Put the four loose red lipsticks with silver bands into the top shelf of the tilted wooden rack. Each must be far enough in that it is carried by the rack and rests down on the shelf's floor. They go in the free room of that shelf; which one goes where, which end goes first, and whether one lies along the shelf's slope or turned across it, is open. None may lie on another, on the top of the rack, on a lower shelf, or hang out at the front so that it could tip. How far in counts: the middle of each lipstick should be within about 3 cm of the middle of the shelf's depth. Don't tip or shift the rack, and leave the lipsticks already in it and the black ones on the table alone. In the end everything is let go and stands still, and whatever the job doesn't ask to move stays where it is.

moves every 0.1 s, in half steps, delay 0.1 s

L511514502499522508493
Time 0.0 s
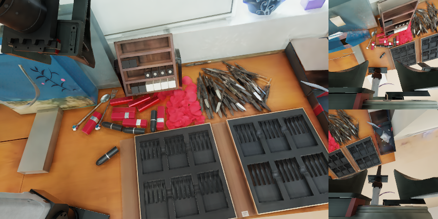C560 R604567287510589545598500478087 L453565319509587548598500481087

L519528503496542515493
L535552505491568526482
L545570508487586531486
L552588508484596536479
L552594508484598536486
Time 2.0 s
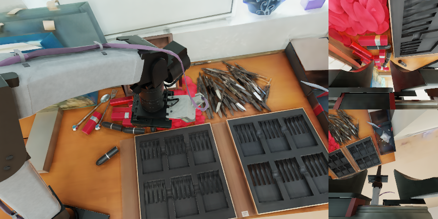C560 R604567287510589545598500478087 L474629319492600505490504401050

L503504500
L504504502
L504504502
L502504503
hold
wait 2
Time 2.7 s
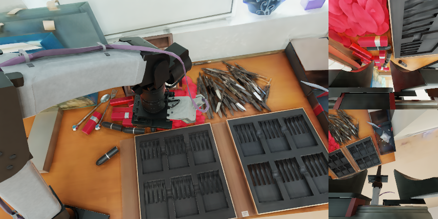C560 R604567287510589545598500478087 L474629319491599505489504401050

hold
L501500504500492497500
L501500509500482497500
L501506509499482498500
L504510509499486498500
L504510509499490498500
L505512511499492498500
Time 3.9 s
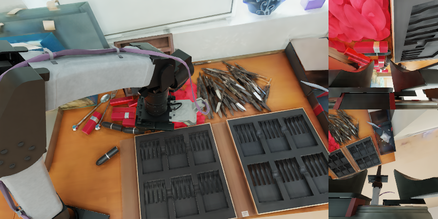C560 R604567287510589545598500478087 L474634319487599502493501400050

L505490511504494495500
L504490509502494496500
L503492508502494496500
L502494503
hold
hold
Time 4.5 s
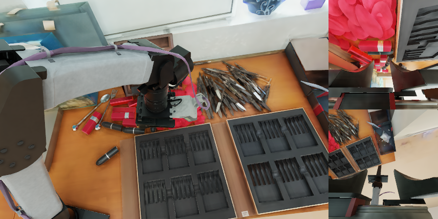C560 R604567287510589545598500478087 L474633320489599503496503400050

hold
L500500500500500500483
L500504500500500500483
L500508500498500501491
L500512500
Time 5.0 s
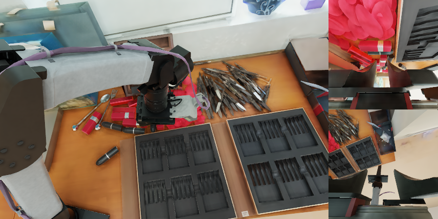C560 R604567287510589545598500478087 L474633320489599503496503400033

L500514500
L500514500497500502500
L498514497495500503490
L498514497497500502490
L498512497497500502494
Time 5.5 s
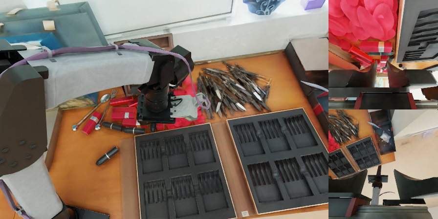C560 R604567287510589545598500478087 L475634321489599503496503400024

L498512497
L498512497
L498510497
L499512498
L499516498497500502500
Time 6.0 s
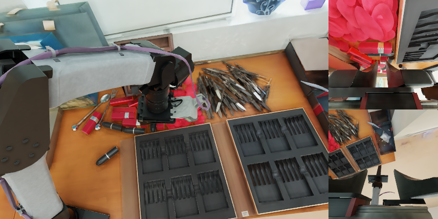C560 R604567287510589545598500478087 L475634320488599502496502400024

L499522498
L499526498495502503500
L499526498495502503500
L498526497495502503500
L498526497495502503484
L498526497495502503484
L499526498495502503491
L498528497495502503500
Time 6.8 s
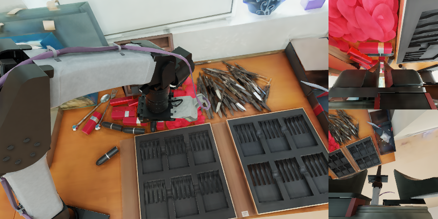C560 R604567287510589545598500478087 L475634320488599502496502400010

L498528497495502503500
L498528497495502503500
L497516495497502502500
L495504496498502501500
L499478498504502495500
L502452499508504490500
L512426506516510474500
L522402511525516458500
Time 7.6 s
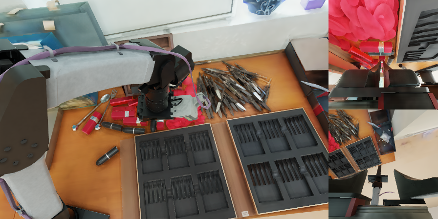C560 R604567287510589545598500478087 L475631321491599505497505400006

L532386514531528437500
L536386509534540423500
L532388500534548420500
L530390491533552421500
L532396487534554423500
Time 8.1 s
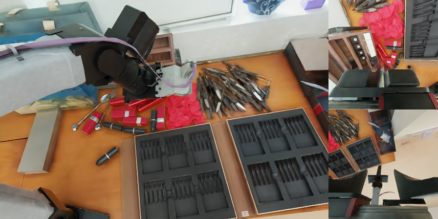C560 R604567287510589545598500478087 L481606328543585532492538408006

L536400485534554420500
L536406478533554421500
L538406471529554423500
L549396476527554427500
L559384483527554427500
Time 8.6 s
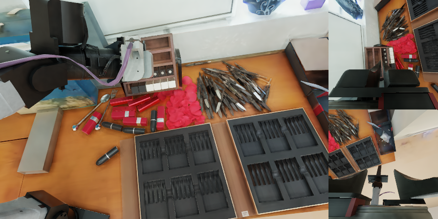C560 R604567287510589545598500478087 L486584335585539536500568426006

L543424495515544445500
L524486503498534465500
L506542508484522487500
L496556508481514497500
L493542500486508500500
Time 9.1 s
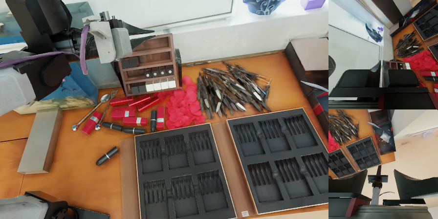C560 R604567287510589545598500478087 L490575341596512524507574433006

L495526496493506500500
L499514491496506501500
L500510490497506500500
L502508489
L502508489
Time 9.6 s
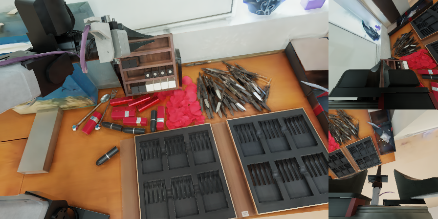C560 R604567287510589545598500478087 L489577342597513522506572431006

L502506489
L502508489
L501506492
L500508493
L501506494
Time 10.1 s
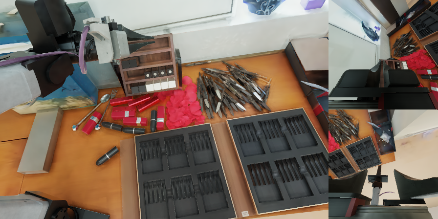C560 R604567287510589545598500478087 L489578341597513521505572430006

L499504496
hold
hold
L500496500
L500496500
L500496500
L500496500
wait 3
L490526492492490520500
L482556485484482540500
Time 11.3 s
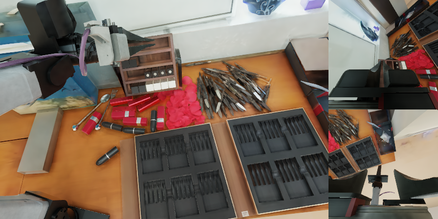C560 R604567287510589545598500478087 L488582340597517520503567426006

L470564482486474564512
L467552484492472576512
L460548489495470584515
L454552493494468589509
L449558497491464592513
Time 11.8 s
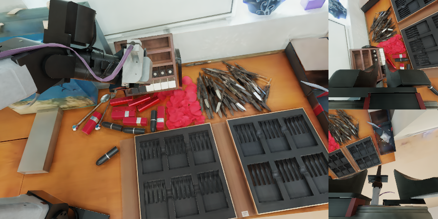C560 R604567287510589545598500478087 L483599327573565520485544411025

L447568498488462594508
L445576495483458595512
L446572489482458593509
L461558500486460588513
L480544509487462582508
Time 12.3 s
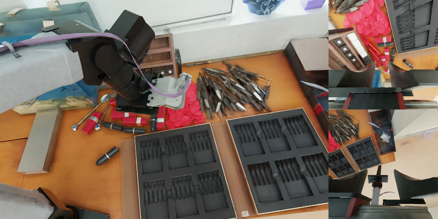C560 R604567287510589545598500478087 L475616319517598509480513403045

L497546519498474553505
L504556519508484526500
L497548510508490514500
L488548496500494514500
L487542492496496515500
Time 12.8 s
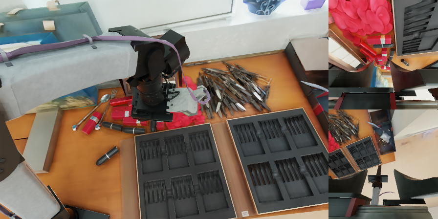C560 R604567287510589545598500478087 L476626321496600507487506401049

L490534492495498513500
L493522497498498511500
L493516497500498510500
L496512498501498509500
L496512498501498509500
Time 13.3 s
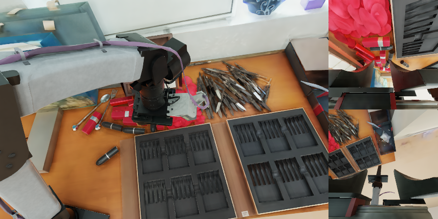C560 R604567287510589545598500478087 L475628321494600505487505401049

L496512498500498507500
L494512499500498507500
L494510499500498507500
L497506500
hold
hold
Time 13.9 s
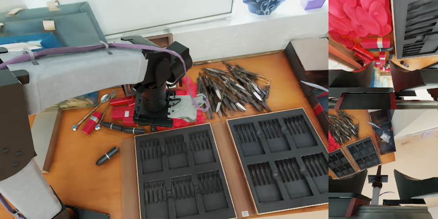C560 R604567287510589545598500478087 L475630320491599505487504401049

hold
hold
L498512504500494500482
L496524508498488501482
L495534506495490503490
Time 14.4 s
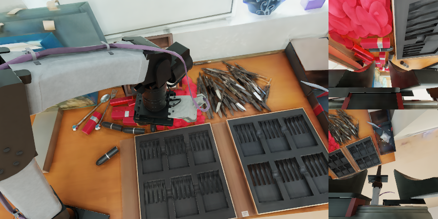C560 R604567287510589545598500478087 L475631321491599505489504401032

L493536505493494505500
L496528505495496503500
L496522505
L497514507
L496508505500498500500
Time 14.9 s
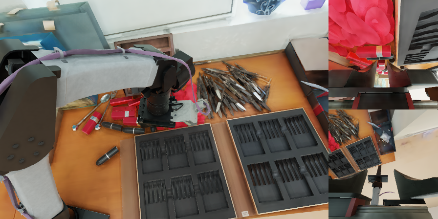C560 R604567287510589545598500478087 L475637321487599502490501400032

L492506503498498501476
L492506503498498501476
L492504503498498501487
L494504502497498500489
L494504502497498500489
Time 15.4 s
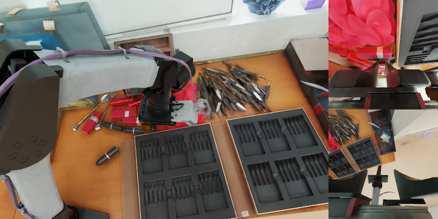C560 R604567287510589545598500478087 L475638321487599502490501400020

L494504502497498500489
L494504502
L496502501
hold
hold
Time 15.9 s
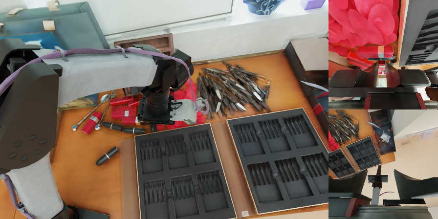C560 R604567287510589545598500478087 L474638321487599502492501400020

hold
L498486497502500499490
L497468495503500498490
L507436503509502489490
L517402510515504480490
L538380522530516449490
L556370531543528421490
L554364521543536411490
L543370502534540415490
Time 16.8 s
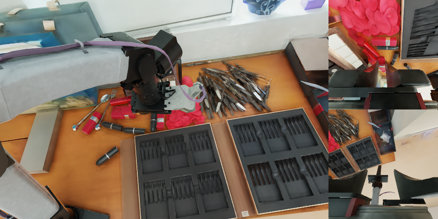C560 R604567287510589545598500478087 L478618326522595522489525404020

L543376495531544419490
L545376495535546417490
L548376491536546416490
L546376485536548416490
L548374478531548419490
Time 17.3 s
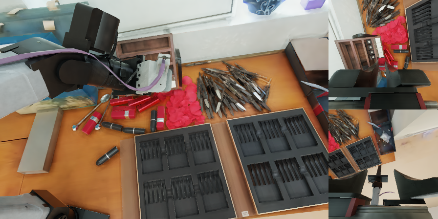C560 R604567287510589545598500478087 L481600331566567534491552415020

L552370476528548422490
L558362481529548423490
L558358486529546423490
L541402493517538444490
L523462498499530467490
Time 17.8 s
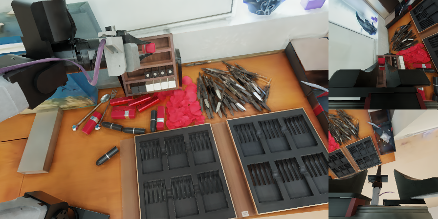C560 R604567287510589545598500478087 L489575338594516529506577436020

L507510503487520485490
L501514504488512494490
L499500496495510496490
L503488493499508496490
L505478489504508495490
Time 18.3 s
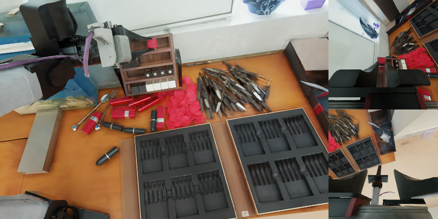C560 R604567287510589545598500478087 L488581342596515523506570429020

L506474488504506495490
L508472487505506497490
L508472487505506497490
L508472487507506495490
L508470487507506495490
L508472490505506497490
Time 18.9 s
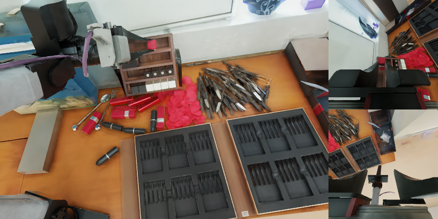C560 R604567287510589544598500478087 L488581342596515522506570429020

L506474491505504497490
L505474494505502497490
L502476496506500498490
L502480499
L501486502
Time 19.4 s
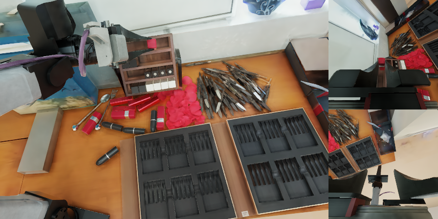C560 R604567287510589544598500478087 L488579341597513521506571430020

L501496502
hold
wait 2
L516502501504500502490
L531504503508500501490
L539506510510500500490
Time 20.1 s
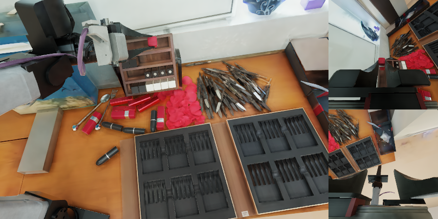C560 R604567287510589544598500478087 L491577340597512520505573432020

L533516519508496501490
L515536531501494502490
L501542540500492503490
L495544538495492503490
L493540532495494503490
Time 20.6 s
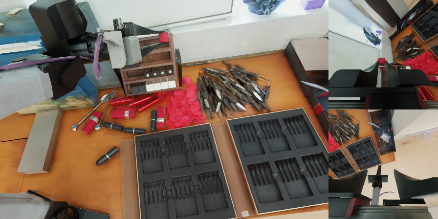C560 R604567287510589544598500478087 L495578342598509519505577436020

L491530526497494502490
L492526523497494502490
L491524519497494502490
L491524519495494503490
L490524517495494503490
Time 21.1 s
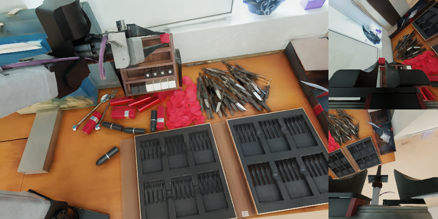C560 R604567287510589544598500478087 L496579344598509519505577437020

L490524517495494503490
L490524517495494503490
L493520515497496502490
L495514511
L496508505
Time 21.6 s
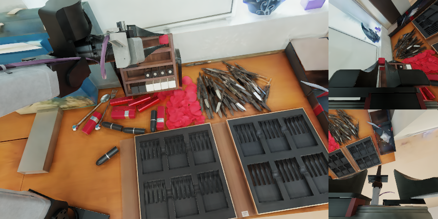C560 R604567287510589544598500478087 L495582345597511521506576435020

hold
hold
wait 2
L501508502498500501490
L502516503497500502490
L503522505494500502490
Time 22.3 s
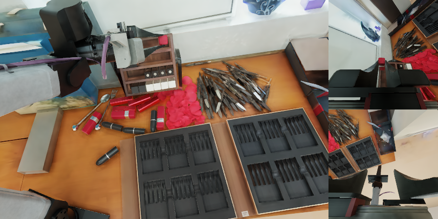C560 R604567287510589544598500478087 L494583346597511521505576435020

L503524505492500503490
L501518509497500500490
L501510512502500499490
L497510517506500498490
L497512519506502498490
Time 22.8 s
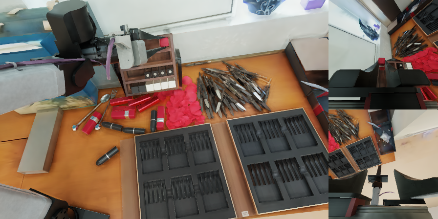C560 R604567287510589544598500478087 L494586349597511522506577436020

L498518521506502498490
L499520520506504498490
L500522517507504495490
L500524517505506497490
L498524511
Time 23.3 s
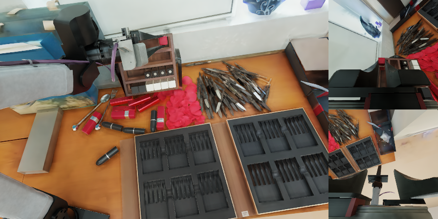C560 R604567287510589544598500478087 L494590354597508524508580440020

L496520505
L502508496
L506502491499506498490
L506500491
L506502491
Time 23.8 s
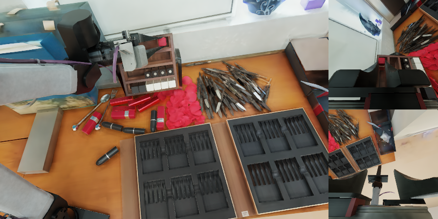C560 R604567287510589544598500478087 L493592356597508525508580440020

L506502491497506500490
L506502491497506500490
L504502492
L503502493
L504502495
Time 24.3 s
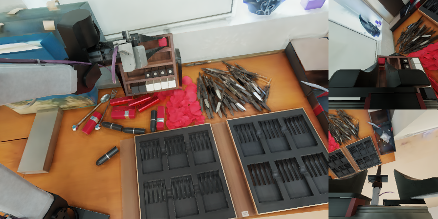C560 R604567287510589544598500478087 L493592355597508523507580440020

L502502496
hold
hold
hold
hold
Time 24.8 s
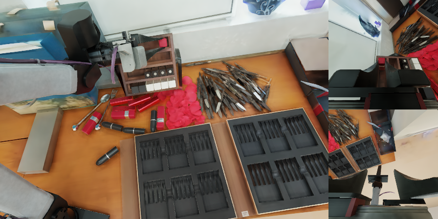C560 R604567287510589544598500478087 L493592355597508522507579439020

hold
L500500500500500500515
L500500500500500500515
L500500500500500500511
hold
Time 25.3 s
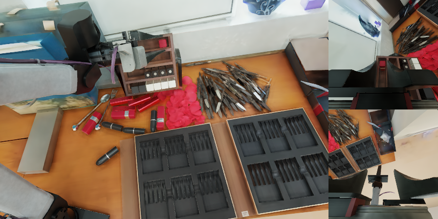C560 R604567287510589544598500478087 L493593355597508522507579439034

hold
hold
L498494494
L496490488
L490482468494494499500
L484474450493488497500
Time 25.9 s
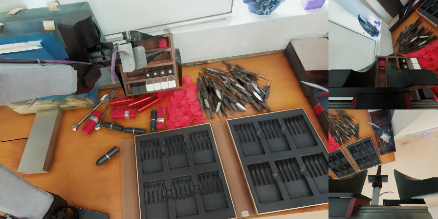C560 R604567287510589544598500478087 L493593354597509522507578438034

L476480448474462491516
L475496461454436486516
L469524470438420485524
L458540478432408484515
L443554481431402485523
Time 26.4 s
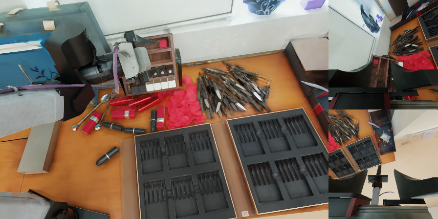C560 R604567287510589544598500478087 L491592342588514545530559425064

L433558481434398485515
L419558479438396485516
L407558475442394484508
L399558471445396485505
L397558467450398484500
